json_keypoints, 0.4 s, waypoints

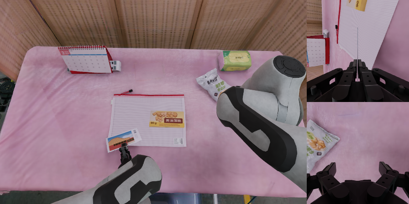R 480 -293 163, -1 0 -100, -100 -3 1, 85. L 331 108 92, 72 30 -63, -59 -23 -78, 3. Camera 230 -8 850, 37 2 -93, 7 -100 0
{"right": {"points": [480.3, -293.5, 282.8, 532.2, -291.6, 162.6, 427.2, -294.4, 163.1]}, "left": {"points": [244.4, 72.2, 168.0, 324.0, 105.1, 83.6, 337.4, 110.3, 101.3]}}

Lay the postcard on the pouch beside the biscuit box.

{"right": {"points": [481.0, -297.1, 286.2, 533.3, -294.3, 166.1, 428.5, -300.3, 166.2]}, "left": {"points": [373.9, 110.4, 208.9, 435.9, 117.2, 105.9, 452.0, 119.0, 117.6]}}
